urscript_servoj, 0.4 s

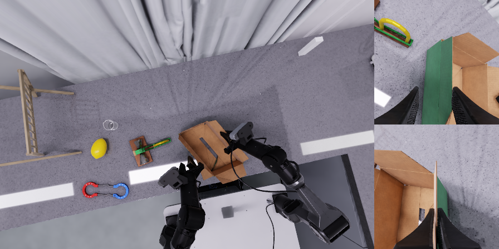R joints 26 100 -87 24 39 -9, 418 -24 138, 49 55 -68, 46 -82 -33, 3. L joints -34 81 -81 21 61 -75, 339 152 180, 60 -6 -80, 46 -79 40, 39. Camera 430 129 867, 8 -1 -100, -20 -98 0
servoj([0.4523, 1.7376, -1.5183, 0.4267, 0.6738, -0.1515]) # right
rq_move(248) # right
servoj([-0.5849, 1.4159, -1.4099, 0.3711, 1.0656, -1.3121]) # left
rq_move(157) # left

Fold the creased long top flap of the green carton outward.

servoj([0.4521, 1.7413, -1.5204, 0.4312, 0.6866, -0.1539]) # right
rq_move(255) # right
servoj([-0.5882, 1.4114, -1.4052, 0.3861, 1.0569, -1.3157]) # left
rq_move(154) # left
